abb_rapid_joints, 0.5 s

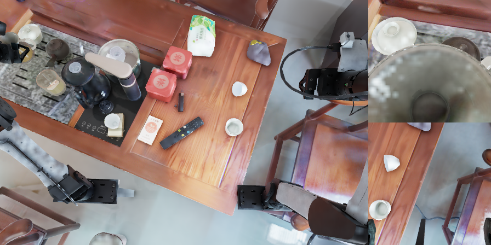R joints -12 77 99 -85 -5 -12, 273 -353 316, 47 -1 -88, 2 -100 2, 98. L joints 41 132 110 -34 34 39, 486 614 110, 72 -11 -69, -14 -99 1, 76. Camera -6 -11 819, 31 0 -95, 4 -100 1
T_ROB_R: MoveAbsJ [-12.4,76.8,98.7,-84.5,-5.3,-12.4], vmax, fine, tool0;
T_ROB_R: g_MoveTo 98.2;
T_ROB_L: MoveAbsJ [41.1,132.0,110.3,-34.4,33.7,38.7], vmax, fine, tool0;
T_ROB_L: g_MoveTo 75.7;

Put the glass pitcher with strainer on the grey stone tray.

T_ROB_L: MoveAbsJ [43.6,149.5,130.8,-35.9,33.2,36.9], vmax, fine, tool0;
T_ROB_L: g_MoveTo 69.9;
